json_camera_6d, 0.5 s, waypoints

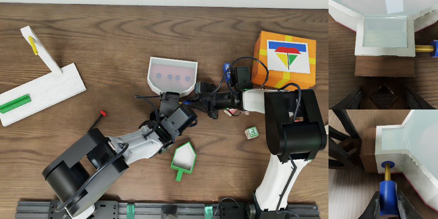R 86 -21 924, -89 6 45, 11 -93 36, 16. L 10 17 913, 5 -31 95, 99 11 -1, 40. Camera 892, 2 -33 -95
{"right": {"position": [0.086, -0.021, 0.924], "rotation": [-0.441, -0.368, -0.818, 0.113, -0.927, 0.356], "gripper": 0.016}, "left": {"position": [0.010, 0.017, 0.913], "rotation": [0.101, -0.945, -0.310, 0.994, 0.111, -0.013], "gripper": 0.040}}

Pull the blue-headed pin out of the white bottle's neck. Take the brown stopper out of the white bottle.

{"right": {"position": [0.123, -0.024, 0.907], "rotation": [-0.571, -0.333, -0.751, 0.109, -0.937, 0.332], "gripper": 0.000}, "left": {"position": [0.010, 0.017, 0.914], "rotation": [0.106, -0.945, -0.309, 0.993, 0.114, -0.008], "gripper": 0.000}}
